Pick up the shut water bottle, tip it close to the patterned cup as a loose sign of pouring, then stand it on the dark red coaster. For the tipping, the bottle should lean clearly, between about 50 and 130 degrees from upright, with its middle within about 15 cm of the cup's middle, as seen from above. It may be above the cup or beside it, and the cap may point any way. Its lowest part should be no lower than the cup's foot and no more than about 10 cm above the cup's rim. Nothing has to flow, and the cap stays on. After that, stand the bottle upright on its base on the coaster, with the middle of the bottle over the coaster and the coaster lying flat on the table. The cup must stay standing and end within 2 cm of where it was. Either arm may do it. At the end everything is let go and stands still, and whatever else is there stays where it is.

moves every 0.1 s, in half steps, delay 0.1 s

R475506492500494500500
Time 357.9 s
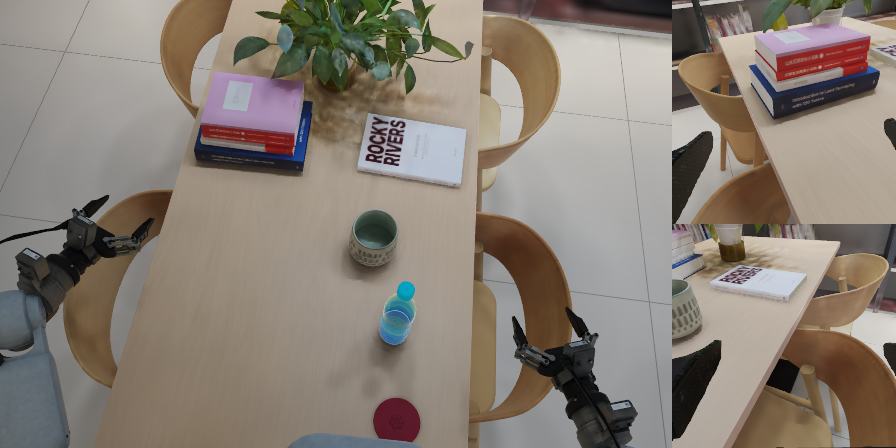C562 R592751338480527594598501520101e591760180 L405752388545527585589498454100e393765243

R453514485500490500500
R439518480498478500500
R434518478498466500500e549452487
R445520482500464498500e564450498
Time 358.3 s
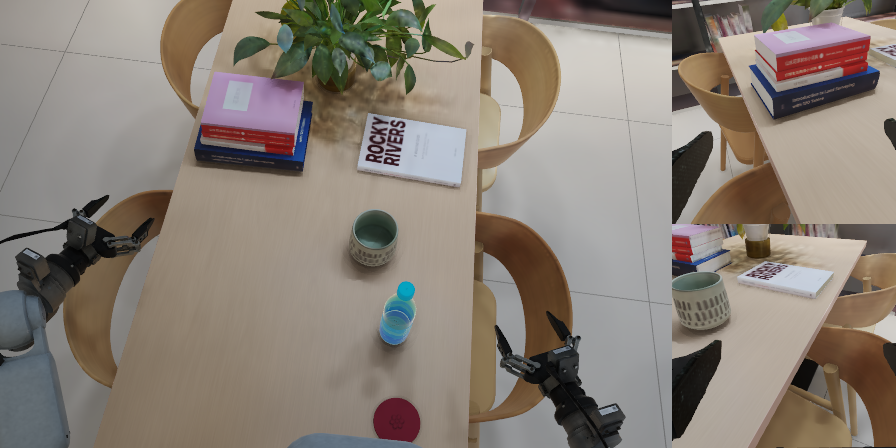C562 R580753335465526590593501536101e594757178 L405752388545527585589498454100e393765243

R451526481498466498500
R449524483496466500500
R447520486498466500500
R445518490500464500500
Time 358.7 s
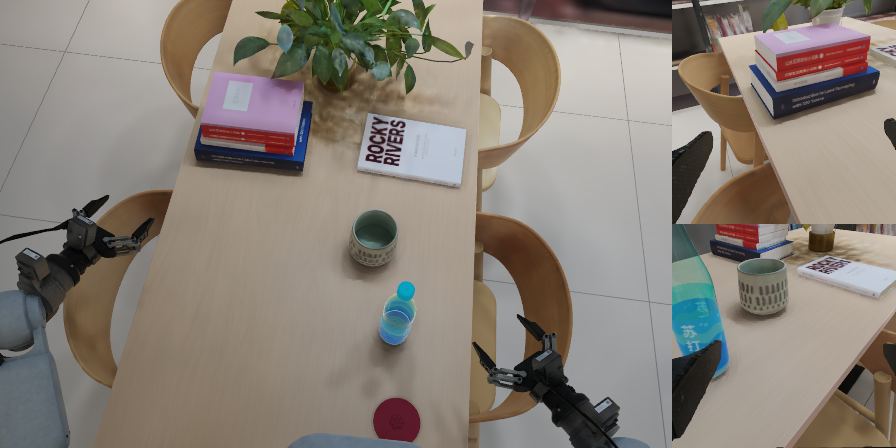C562 R568757330444528578582501558101e606750181 L405752388545527585589498454100e393765243

R445520490500464500500
R447518492498466500500
R451516493498468500500
R470510498500480498500
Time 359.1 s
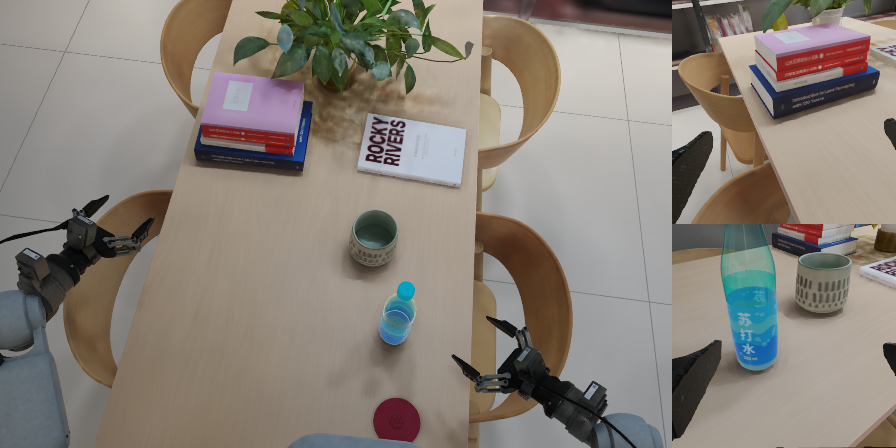C562 R557760327426528561564501577101e615748189 L405752388545527585589498454100e393765243

R476510504500488500500
R472508504500490500500
R472508506500490500500
R478506505500492500500
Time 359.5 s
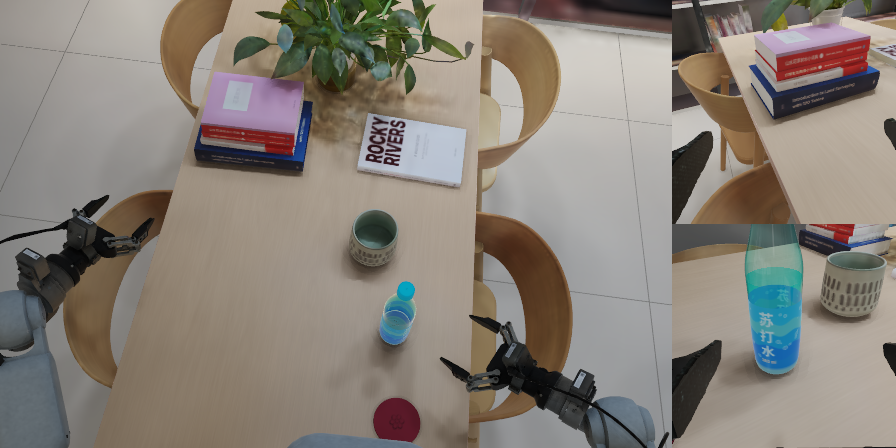C562 R552762328422528555558502581101e619747195 L405752388545527585589498454100e393765243

R484506503
R486504503502496500500
R484504503502494498500
R486504503
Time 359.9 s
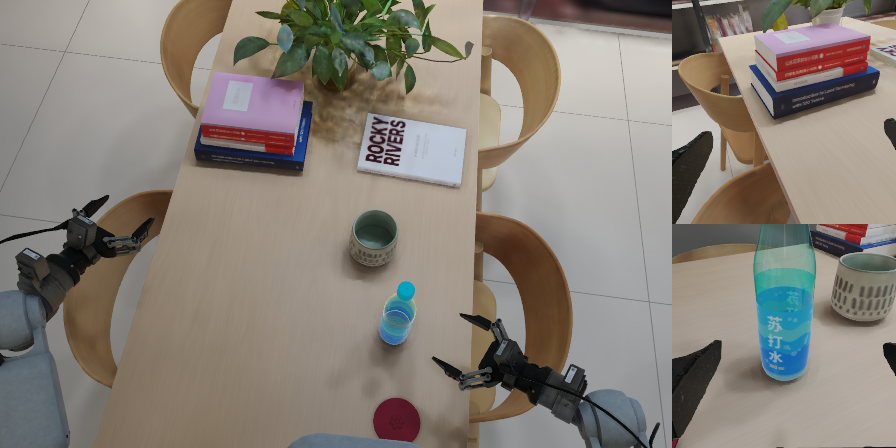C562 R549763328420528553555501583101e621747198 L405752388545527585589498454100e393765243

R486504503500496500500
R492504501
hold
hold
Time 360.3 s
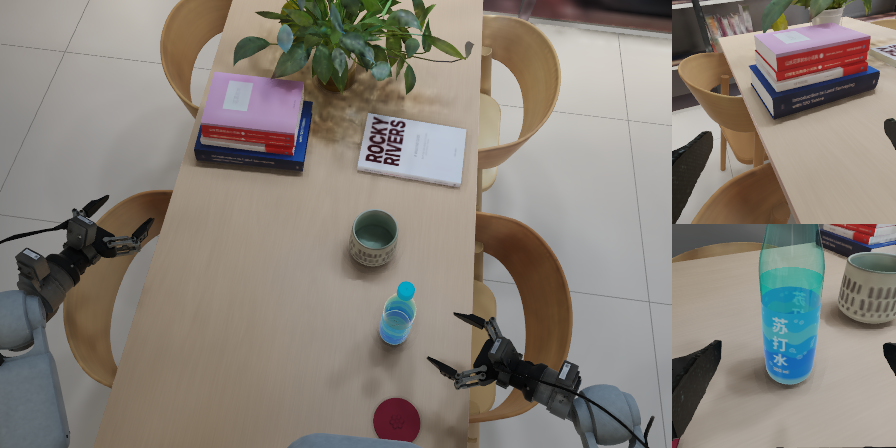C562 R547764329419528552554501584101e622748201 L405752388545527585589498454100e393765243

hold
R477504512
R453506521
R436508526
R432506533500496500500
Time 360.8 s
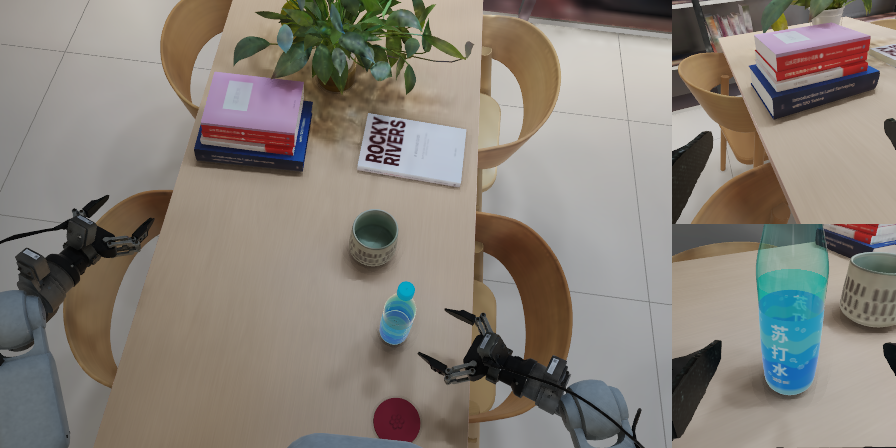C562 R540765333420529552554501584101e622750205 L405752388545527585589498454100e393765243

R451504523
R456504527
R448510536
R458504525
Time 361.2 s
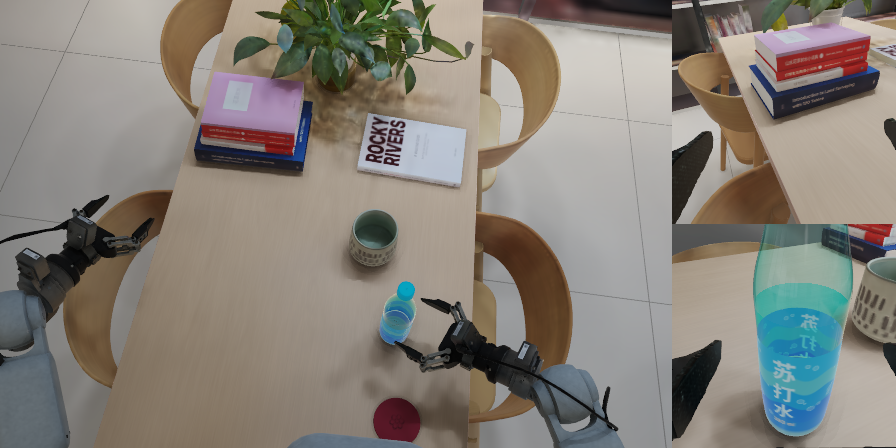C562 R529767338419529551553501585101e621755213 L405752388545527585589498454100e393765243

R473500516
R481504515
R487502509500500500460
R496500504500500500460
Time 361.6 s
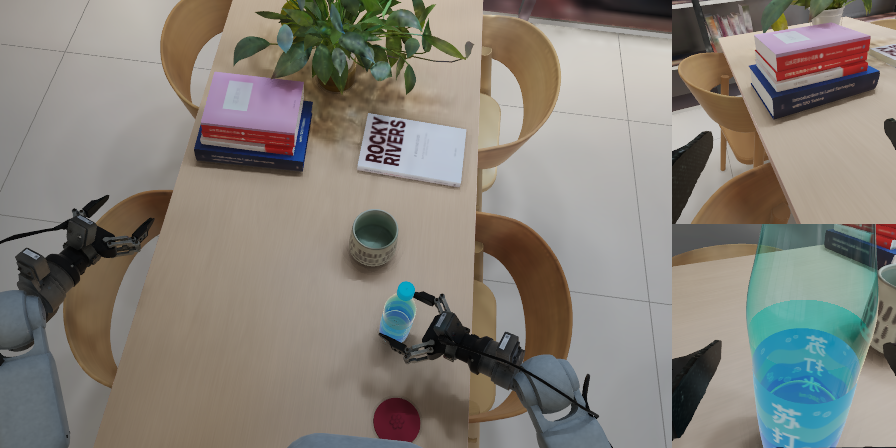C562 R525767341418529550553501585091e620759218 L405752388545527585589498454100e393765243

R500500502500502500460
R500502500500502500460
R500502500500500500460
R500500500500500500460
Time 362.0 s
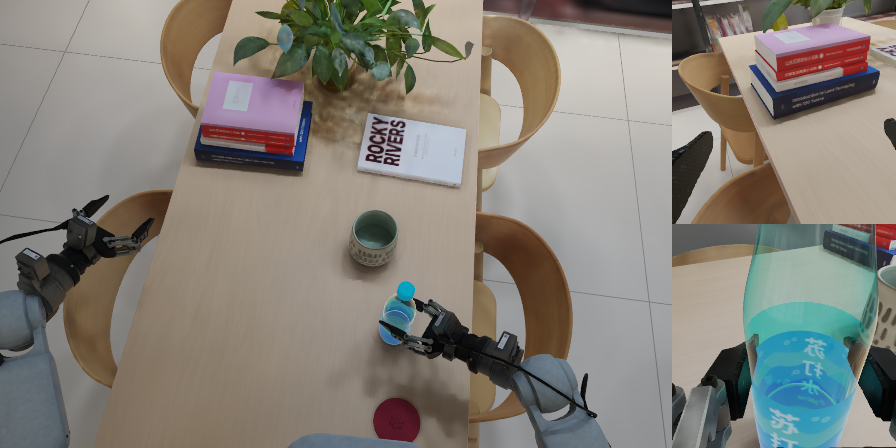C562 R525767341419528551553501585058e619759218 L405752388545527585589498454100e393765243

R500500500500500500460
R500500500500500500460
R500482502
R500462502
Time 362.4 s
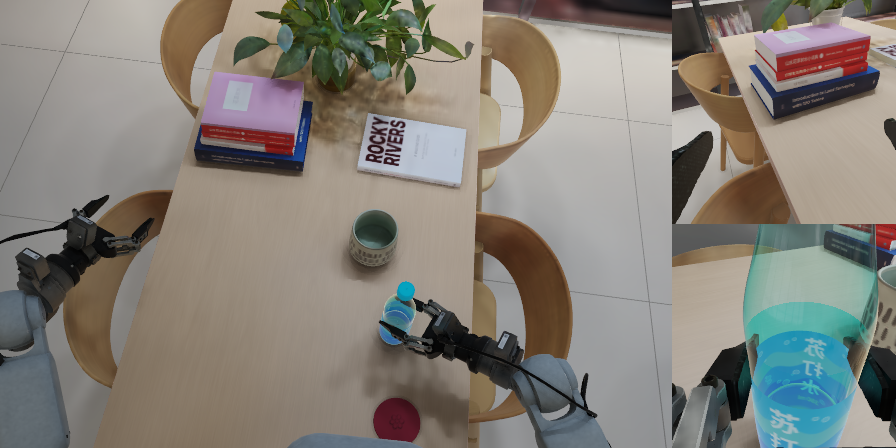C562 R525767341419529550553502585058e620759219 L405752388545527585589498454100e393765243

R499434512
R497418522
R499442518
R501474508e511490513
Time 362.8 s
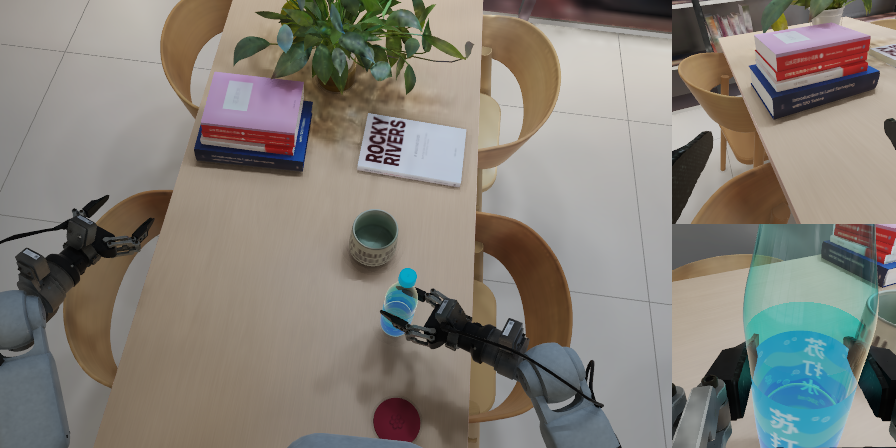C562 R525755344419529551553501585058e621759223 L405752388545527585589498454100e393765243

R500496500e508490501
hold
R498496500
R498496500
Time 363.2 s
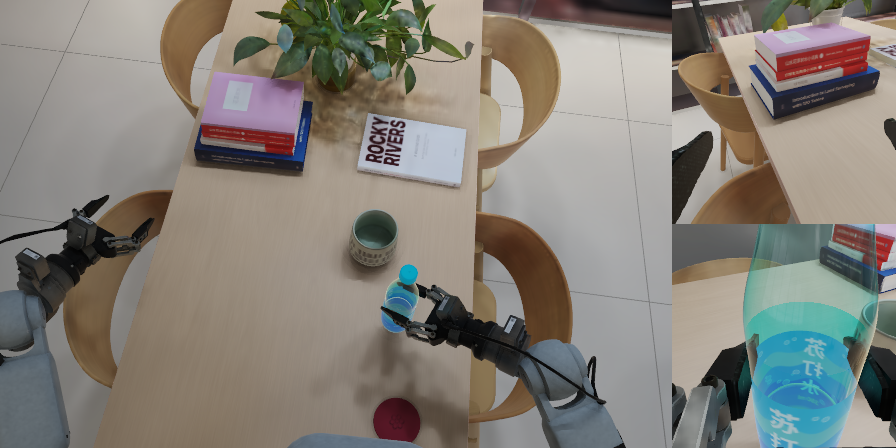C562 R525756344419529551553501585058e622758224 L405752388545527585589498454100e393765243

R500496500
R500496500
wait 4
R489496511492502505490
R477494520485504509490
R473494522477506516490
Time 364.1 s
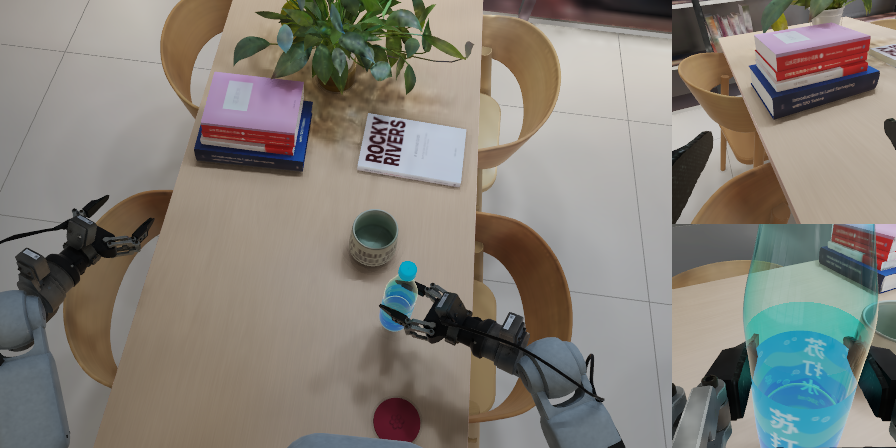C562 R523754346419529550554507584058e621759227 L405752388545527585589498454100e393765243

R475494522471508520490e498506536
R475496522467508520490e502498536
R477504520467506516490
R473498520467506520490
